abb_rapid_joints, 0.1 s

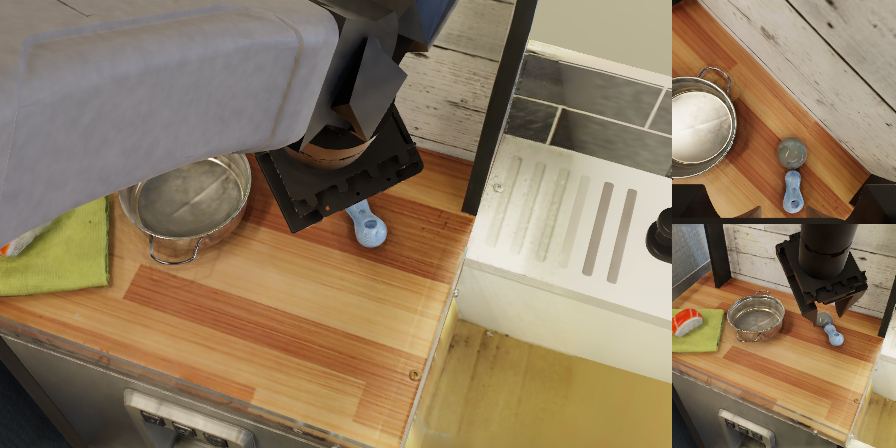R joints -15 94 57 -32 -19 -57, 332 -72 59, 43 21 -88, 67 -72 15, 39. Camera 15 -171 596, 48 16 -86, 32 -95 0
MoveAbsJ [-15.5,93.6,57.5,-32.1,-18.6,-57.0], vmax, fine, tool0;
g_MoveTo 39.0;

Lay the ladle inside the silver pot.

MoveAbsJ [-17.0,94.3,59.9,-34.1,-19.7,-59.9], vmax, fine, tool0;
g_MoveTo 38.4;
